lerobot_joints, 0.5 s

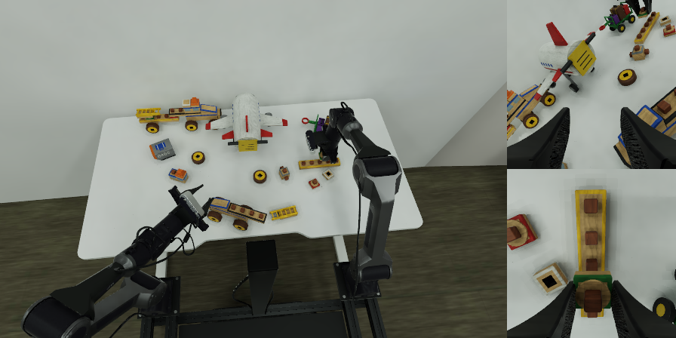R joints 2 124 -95 1 65 -90, 432 -279 69, 2 3 -100, 100 2 2, 31. L joints -29 57 -12 18 -23 20, 245 144 192, 75 -57 -35, -66 -56 -50, 45. Camera -145 19 1007, 50 -3 -87, -7 -100 -1
{"right_j1.pos": 2.0, "right_j2.pos": 124.4, "right_j3.pos": -95.2, "right_j4.pos": 1.1, "right_j5.pos": 64.6, "right_j6.pos": -89.5, "right_grip.pos": 31, "left_j1.pos": -29.5, "left_j2.pos": 57.4, "left_j3.pos": -11.7, "left_j4.pos": 17.6, "left_j5.pos": -23.0, "left_j6.pos": 20.2, "left_grip.pos": 45}

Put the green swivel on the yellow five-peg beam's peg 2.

{"right_j1.pos": 0.3, "right_j2.pos": 125.8, "right_j3.pos": -95.5, "right_j4.pos": -0.2, "right_j5.pos": 64.7, "right_j6.pos": -91.3, "right_grip.pos": 0, "left_j1.pos": -29.5, "left_j2.pos": 57.4, "left_j3.pos": -11.7, "left_j4.pos": 17.6, "left_j5.pos": -23.0, "left_j6.pos": 20.2, "left_grip.pos": 46}
